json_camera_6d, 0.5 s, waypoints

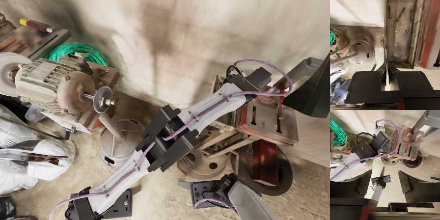R 279 -15 243, 5 -29 96, 99 13 -2, 87. L 236 -31 593, 11 -14 98, 96 29 -6, 3. Camera 1552, 4 -47 -88
{"right": {"position": [0.279, -0.015, 0.243], "rotation": [0.115, -0.949, -0.292, 0.992, 0.125, -0.016], "gripper": 0.087}, "left": {"position": [0.236, -0.031, 0.593], "rotation": [0.275, -0.947, -0.164, 0.956, 0.288, -0.062], "gripper": 0.003}}

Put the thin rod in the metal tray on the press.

{"right": {"position": [0.279, -0.015, 0.243], "rotation": [0.114, -0.950, -0.291, 0.992, 0.124, -0.015], "gripper": 0.087}, "left": {"position": [0.269, -0.005, 0.598], "rotation": [0.338, -0.926, -0.171, 0.922, 0.362, -0.137], "gripper": 0.000}}
